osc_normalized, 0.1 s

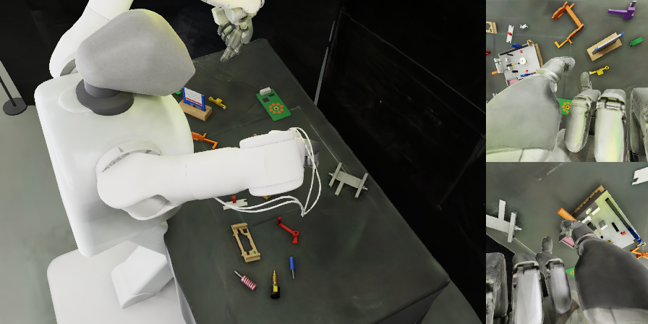R 474 -137 120, 9 -16 -98, -97 -24 -5, 27, tips -49 -78 198, -45 -112 197, -27 -77 97, -8 -79 92, 11 -86 81. L 421 259 268, -69 -2 -72, 53 67 -52, 21, tips -46 78 194, -47 108 194, -27 78 98, -5 79 94, 13 85 84. Camera -59 -776 1223, 29 53 -80, 89 -46 1

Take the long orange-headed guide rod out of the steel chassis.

[-0.033, 0.022, -0.051, 0.003, -0.011, 0.043, 0.36, 0.000, 0.000, 0.000, 0.000, 0.000, 0.000, 0.000, 0.000, 0.000, 0.000, 0.000, 0.000, 0.000, 0.000, 0.000, 0.000, 0.000, 0.000, 0.000, 0.000, 0.000, 0.57, 0.000, 0.000, 0.000, 0.000, 0.000, 0.000, 0.000, 0.000, 0.000, 0.000, 0.000, 0.000, 0.000, 0.000, 0.000]
